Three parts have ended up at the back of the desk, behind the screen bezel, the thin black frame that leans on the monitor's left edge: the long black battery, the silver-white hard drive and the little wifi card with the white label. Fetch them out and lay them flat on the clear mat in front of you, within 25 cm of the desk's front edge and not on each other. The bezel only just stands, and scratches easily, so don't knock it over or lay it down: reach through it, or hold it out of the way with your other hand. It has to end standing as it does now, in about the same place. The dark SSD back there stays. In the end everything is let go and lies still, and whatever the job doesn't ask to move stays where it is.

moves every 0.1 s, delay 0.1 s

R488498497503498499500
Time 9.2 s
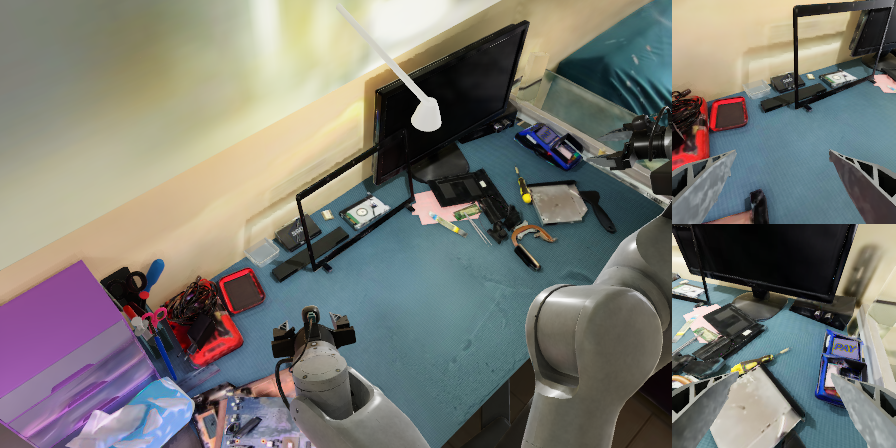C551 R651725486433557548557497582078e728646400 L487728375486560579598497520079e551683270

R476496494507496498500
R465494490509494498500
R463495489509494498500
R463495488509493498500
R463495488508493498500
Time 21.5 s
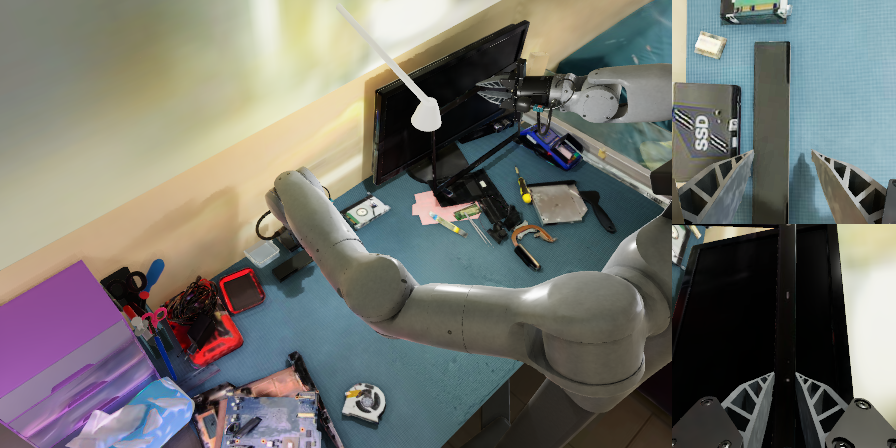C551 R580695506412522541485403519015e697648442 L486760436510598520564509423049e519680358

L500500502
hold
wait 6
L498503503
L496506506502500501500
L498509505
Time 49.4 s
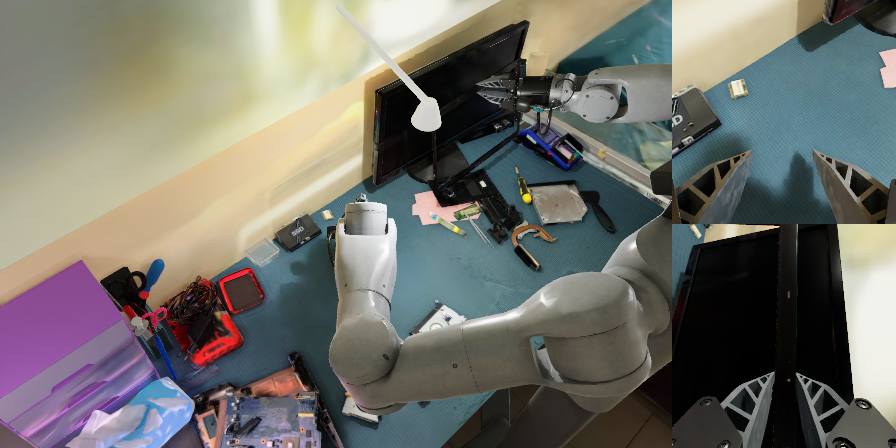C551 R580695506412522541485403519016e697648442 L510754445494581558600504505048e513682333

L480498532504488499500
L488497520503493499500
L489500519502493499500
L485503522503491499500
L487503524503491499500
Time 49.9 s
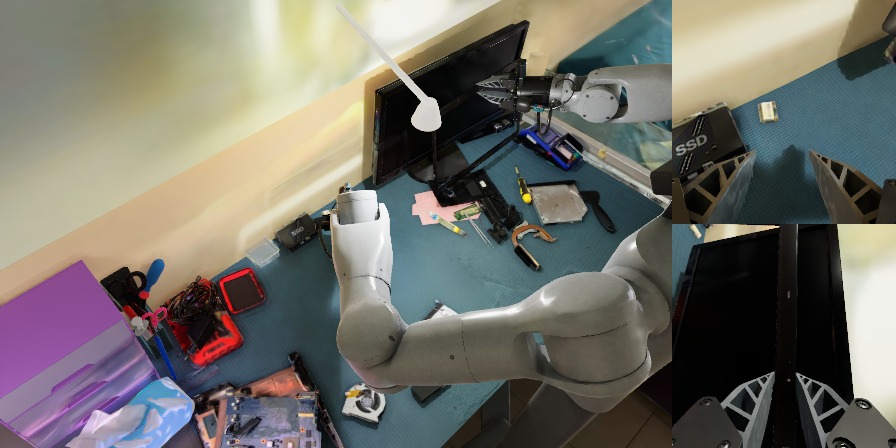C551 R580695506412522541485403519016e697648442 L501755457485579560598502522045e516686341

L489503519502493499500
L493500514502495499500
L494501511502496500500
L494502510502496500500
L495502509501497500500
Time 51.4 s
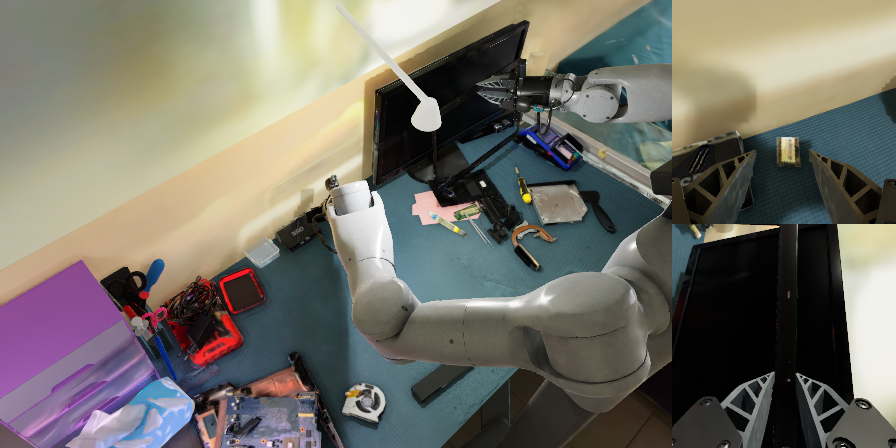C551 R580695506412522541485403519016e697648442 L495759466477577560593501536045e522689353

L500498502
L500498502
L500498502
L500498502
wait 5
L502508502500499500492
L504516504500499500492
L504518504499500500495
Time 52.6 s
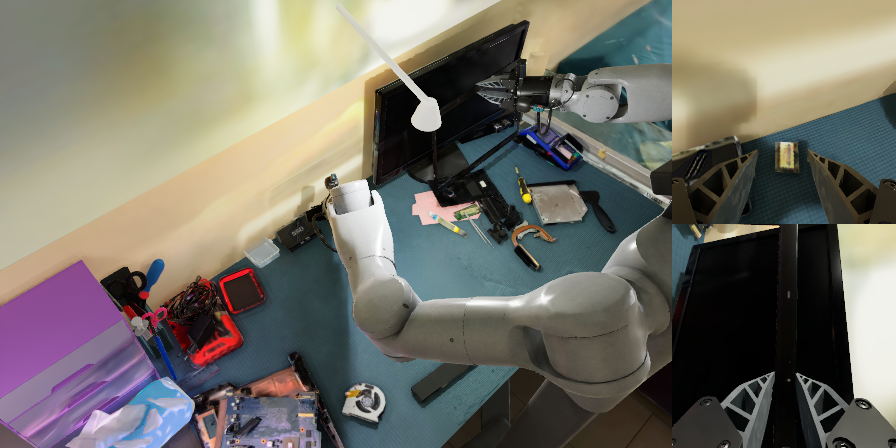C551 R580695506412522541485403519016e697648442 L495761468476576561593500537038e523689354

L502516502
L499510501
L499506501
L500503500500500500463
L501502500500500500463
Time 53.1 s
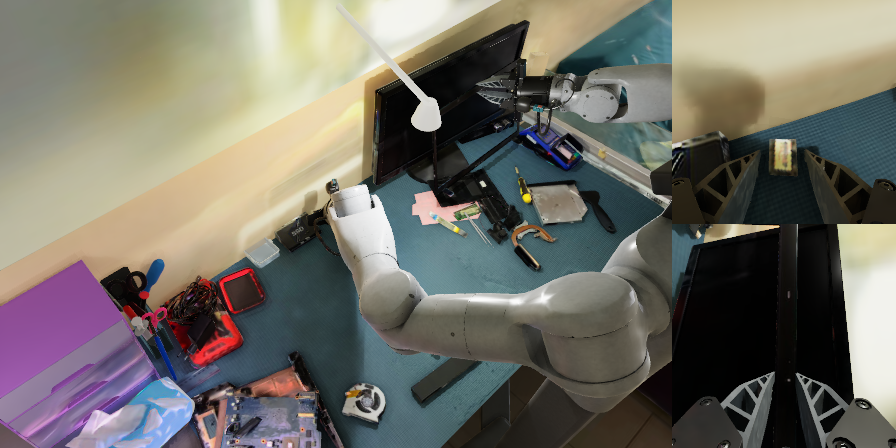C551 R580695506412522541485403519016e697648442 L495765469476576560593500537023e525690357

L501502500500500500478
L501502499500500500478
L501502499500500500478
L503495496
L504488494
L503484493
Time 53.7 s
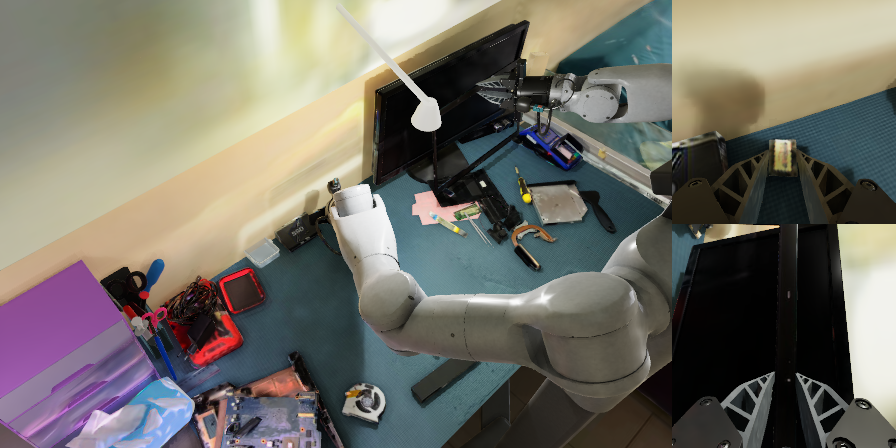C551 R580695506412522541485403519016e697648442 L496763468476576560593500537023e524690356

L503484492
L502491495
L500498497
L500501497
L499501498
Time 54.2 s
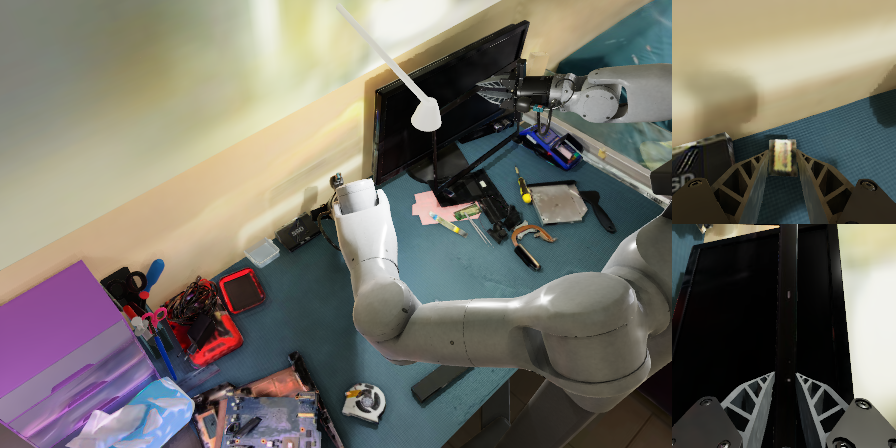C551 R580695506412522541485403519016e697648442 L497758467476576560593500537023e522690353

L499501498
L499502498
L499501498
L499501498
L499501498
L499501498
L499501498
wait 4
R491501493 L504500488500501500490
R481502486 L509499476500502500490
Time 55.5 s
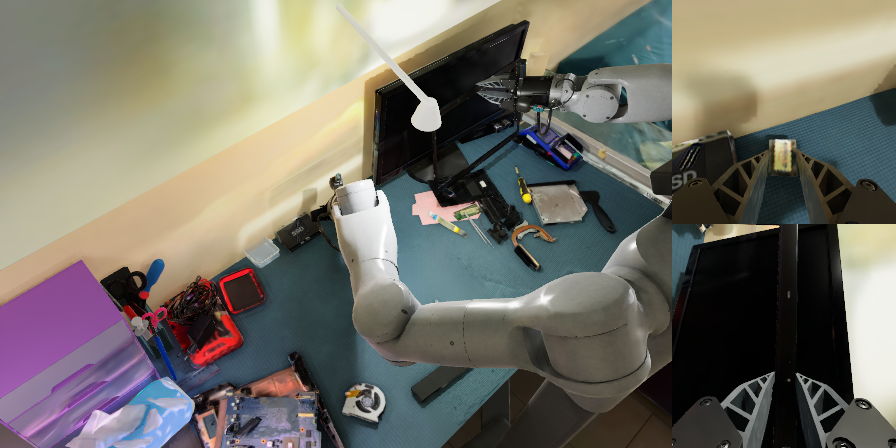C551 R579695506412522542485403518016e696648443 L498758465476576560593500536023e521690349

R472502478 L511500468499503500490
R469502477 L512499466500504500490
R469502476 L512499466500504500490
R469503476 L512500465500503500490
R469503476 L513499466500503500490
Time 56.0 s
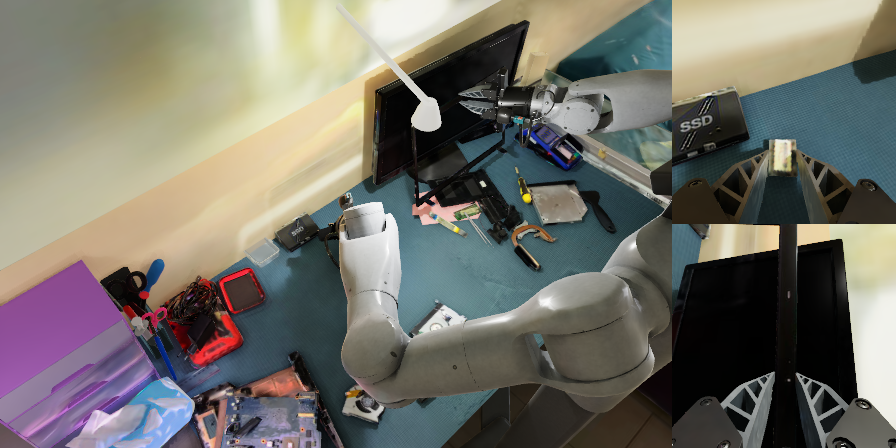C551 R566696496412522542485403518016e689648446 L504757448480576562595500531023e517689333

R469503475 L513499464500504500490
R480502483 L507499478e501500478
R480502483 L507500478499502500490e502500479
R475502482 L512499473500502499490
R468502475 L513500465500503500490
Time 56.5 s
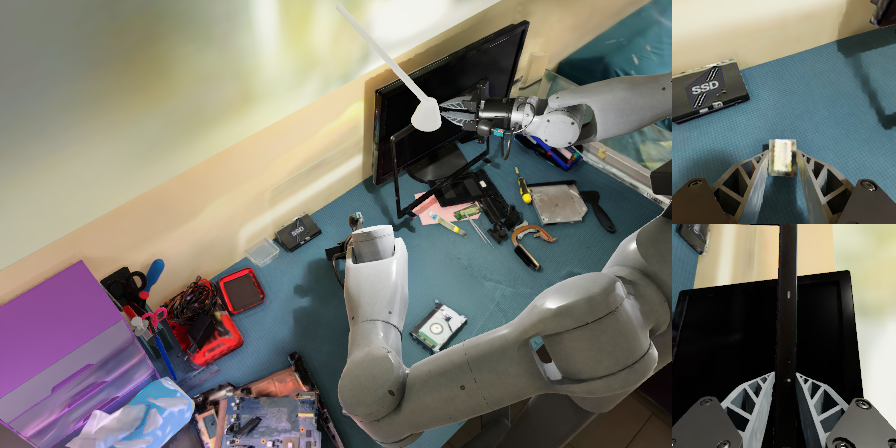C551 R554697488412522543485403518016e681649450 L509757434483576562597500526023e516687319

R480502482 L507500478
R480502483 L508500478499502500490
R476502482 L512498472500503500490
R469502476 L513499465500504500490
R480502484 L508501478
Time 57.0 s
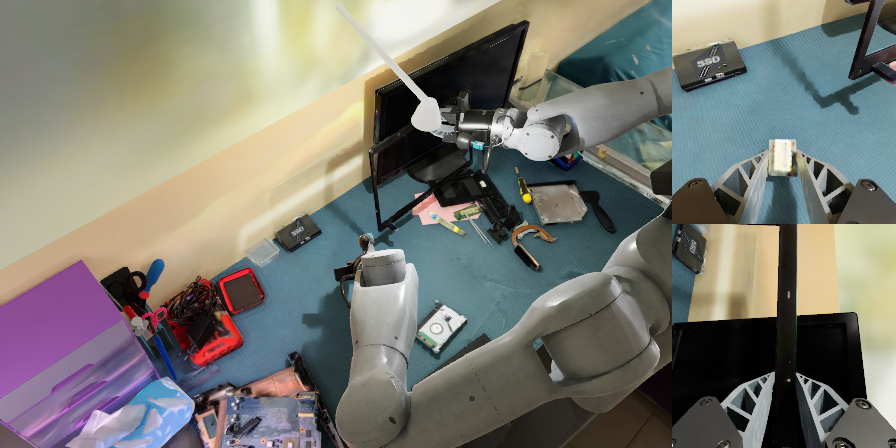C551 R542698479412522542485403519016e670650453 L514755421486576564598500522023e515679307

R480502484 L508502477499502500490
R476502483 L512500471500503500490
R469502476 L514501463499504500490
R480501484 L509502476
R481502484 L509502477499503500490
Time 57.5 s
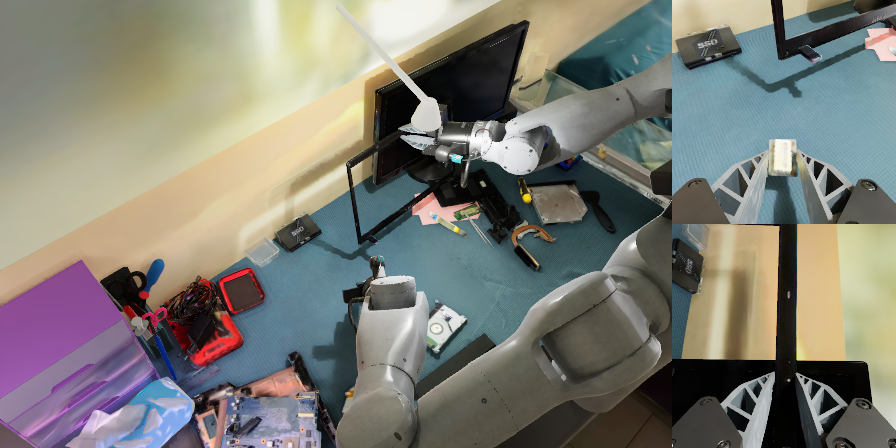C551 R531699471411522541485403518016e659652454 L519755408488576563598500518023e515669298

R476502484 L512499471500503500490
R469502476 L514501462499503500490
R480501484 L509502476499503500490
R481508489 L509503476498503499490
R476514493 L512500471499503499490
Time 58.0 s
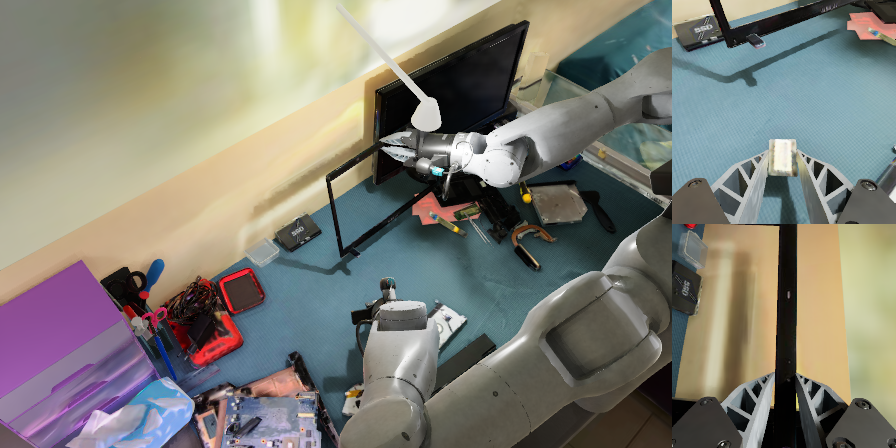C551 R521700465412522542485403518016e648655453 L524754396492576565599500513023e516658292

R471517489 L514501463499503500490
R481510491 L509501476
R486511496 L507509481
R487512501 L507512483500501500490
R488514501 L508515480
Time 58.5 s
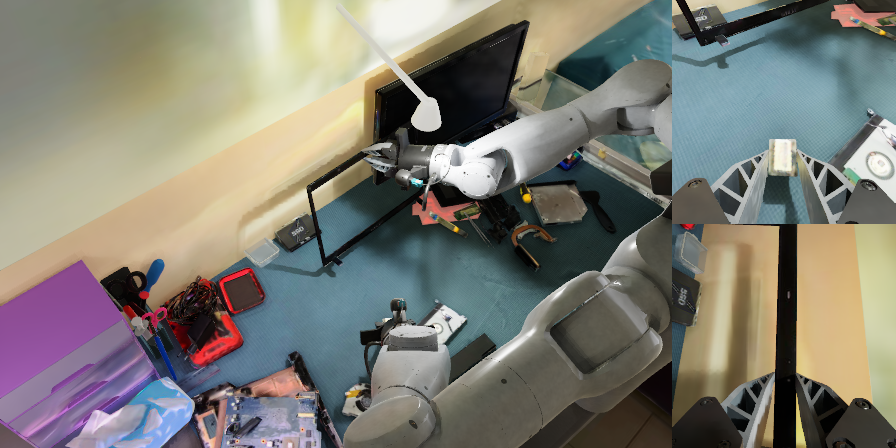C551 R512707463412522542485403519016e639660450 L529756384494576565600500509023e516650290

R491512500 L505512484499501500490
R493510500 L504510487
R495509500 L502510491
R496507500 L501510494
R497507500 L501508497
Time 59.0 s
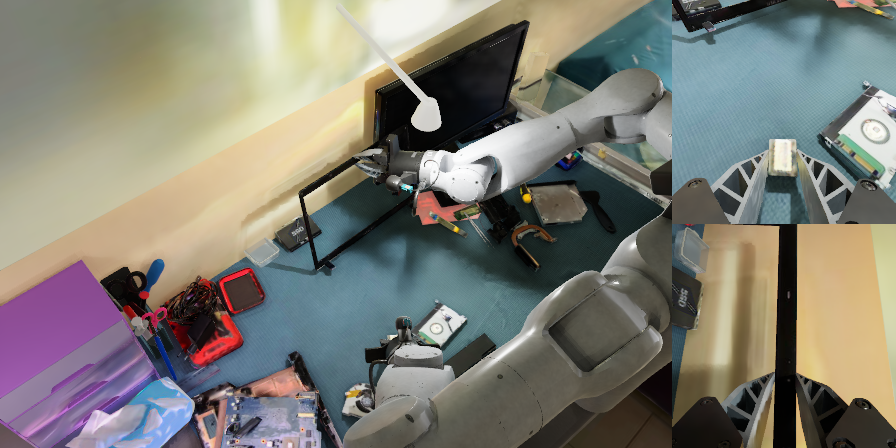C551 R509711464412522541485403519016e635663449 L530761379494576564600501508023e517650290

R498506500 L502507498
R498506500 L502507498
R498506500 L502507498
R498505500 L501507498
R499504500 L501505498
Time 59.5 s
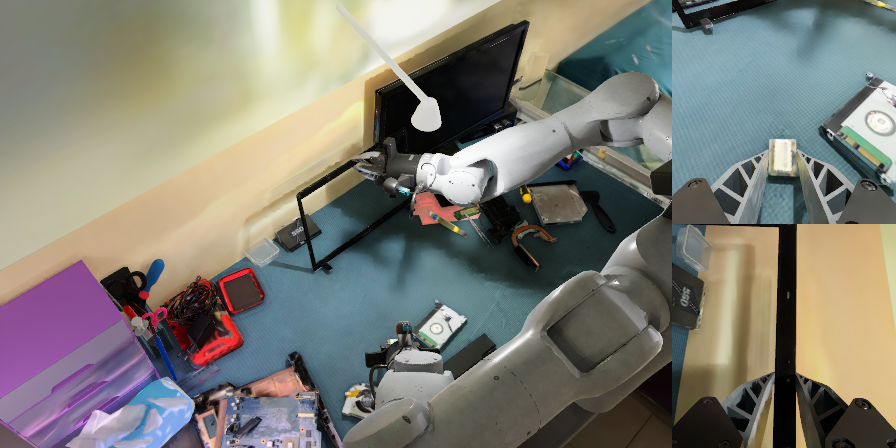C551 R508713464412522541485403519016e634664448 L530764378494576564600501508023e516652290

R499502500 L501503499
R500502500 L501502500
R500502499 L501502500
R500502499
R500502499
R500502499
R500502499
R500502499
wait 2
R501501500500500500529 L500500500500500500515
R501501500500500500529 L500499500500500500515
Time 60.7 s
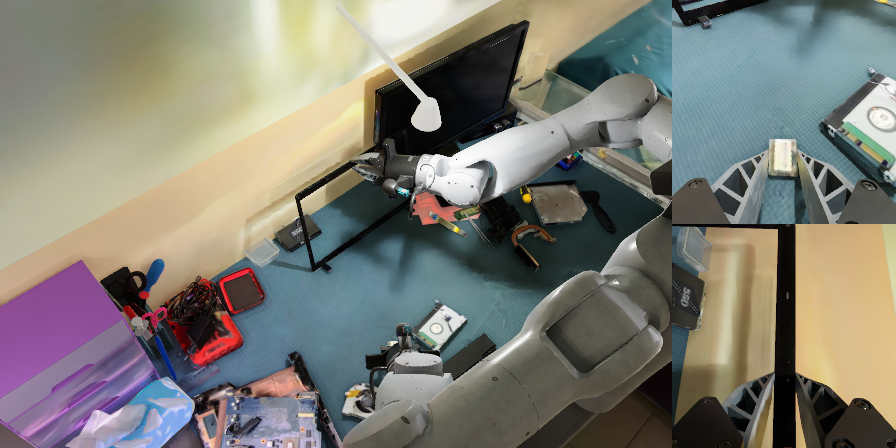C551 R507714464412522541485403518021e633664448 L530765378494576564600500508024e516653290

R500500500500500500522 L500499500500500500512
R500498501
R500498501
R500498501
R500498501
R510495496 L499489499
R521492491 L499479499
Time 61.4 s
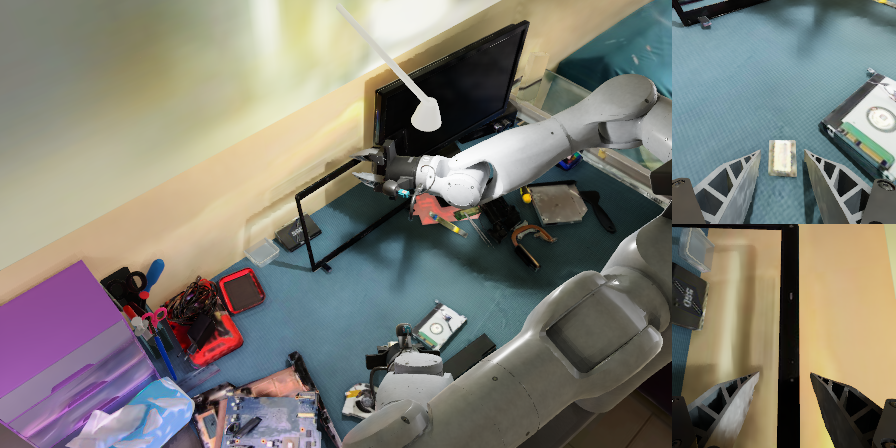C551 R509714463412522541485403519043e635664448 L531763377494576564600500509037e517651290

R524489491 L496473498
R521488493 L494473497
R516488495 L493476497
R513490497 L494481498
R511482497 L493480497
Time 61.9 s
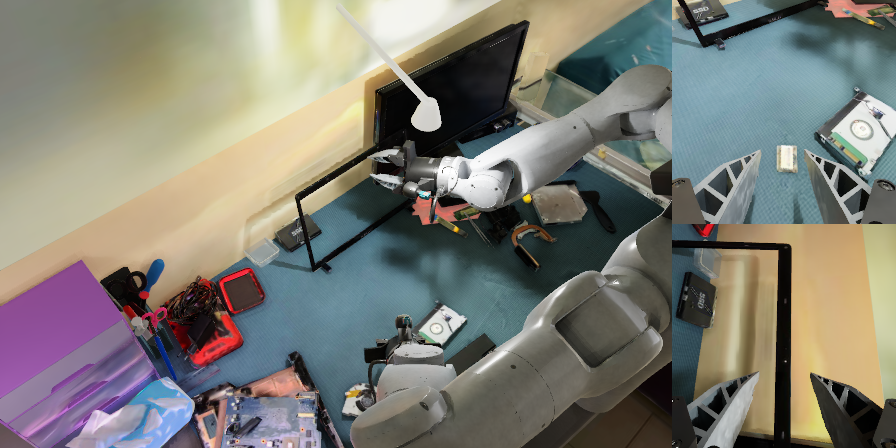C551 R518710458411522541485403519043e643661451 L529752376494577564600500509037e519639289

R510473497 L492477496
R505478499 L493485498
R501489502 L496494500
R500497501 L500498501
R500498501
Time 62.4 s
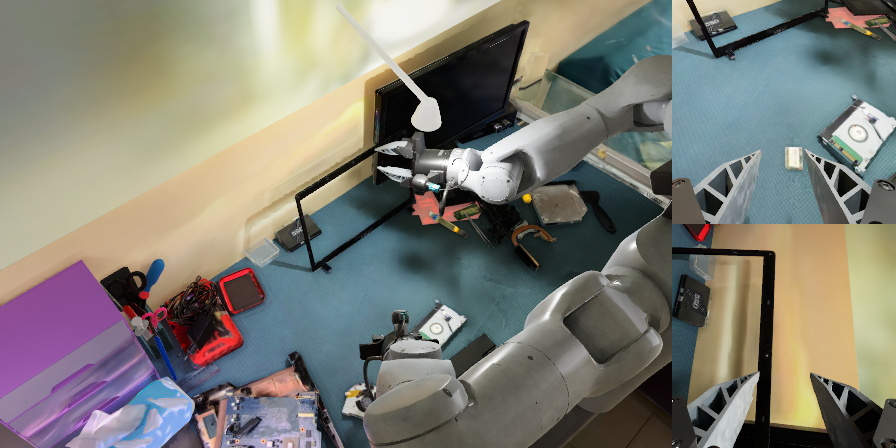C551 R521704457411522541485403519043e646658452 L527746374494577564600500508037e521632288

R500498501
R500497501
R500497501
R500498501
R500498501
R500498501
R500498501
R500498501
R500498501
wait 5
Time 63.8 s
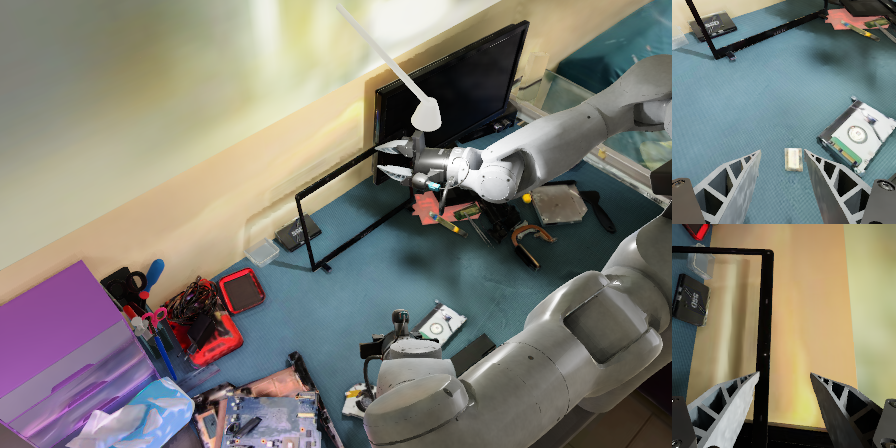C551 R521703458411522541485403518043e646658452 L527746375494576564600500508037e521632288

hold
hold
hold
hold
hold
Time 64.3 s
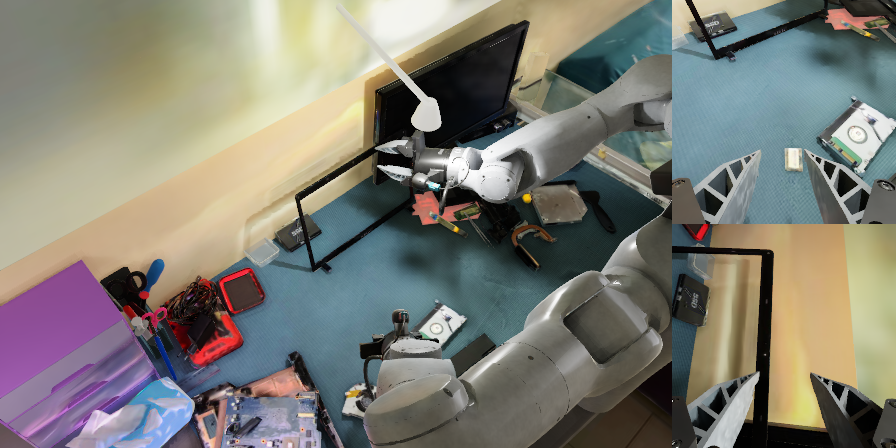C551 R521703458411522541485403518043e646657452 L527746375494576564600500508037e521632288

hold
hold
hold
hold
hold
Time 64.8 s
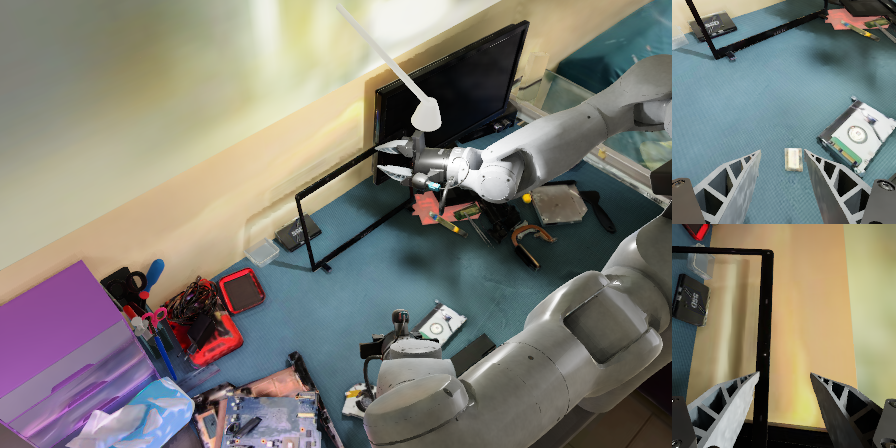C551 R521703458411522541485403518043e646657452 L527746375494576564600500508037e521632288

done
